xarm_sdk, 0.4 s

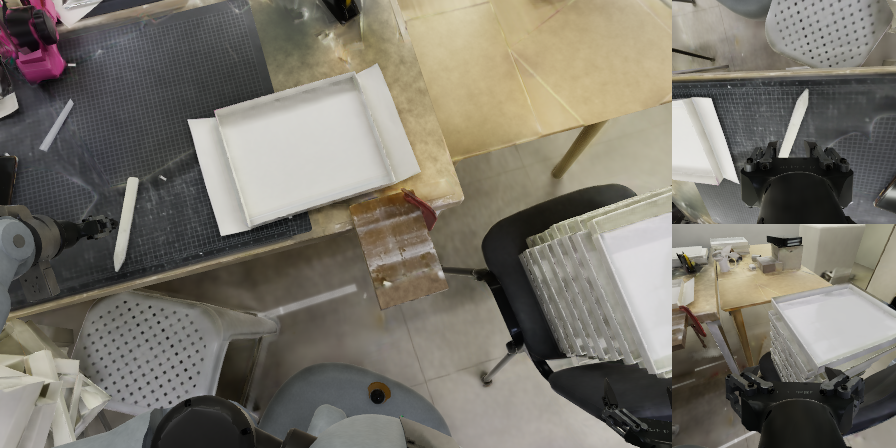R 295 -353 123, 77 19 -61, 24 -97 0, 102. L 211 629 90, 37 2 -93, -53 82 -20, 42. Camera 113 122 1114, 25 10 -96, 37 -93 0
right.set_servo_cartesian([295.1, -353.2, 123.4, 179.9, -52.7, 13.8])
right.set_gripper_position(850)
left.set_servo_cartesian([211.0, 629.4, 89.5, -168.1, 18.4, -143.2])
left.set_gripper_position(352)

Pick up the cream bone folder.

left.set_servo_cartesian([205.9, 627.4, 68.0, -178.2, 25.2, -160.2])
left.set_gripper_position(341)
